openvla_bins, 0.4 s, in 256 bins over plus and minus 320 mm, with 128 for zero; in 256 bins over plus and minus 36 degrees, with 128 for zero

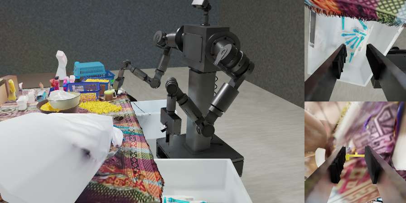R -342 -62 2475, -30 87 39, 23 -33 91, 29. L 89 213 1418, -3 93 36, -35 -34 87, 31. Camera 815, 0 -94 -34

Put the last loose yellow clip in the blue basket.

130 123 126 128 128 128 70 128 128 128 128 128 128 81
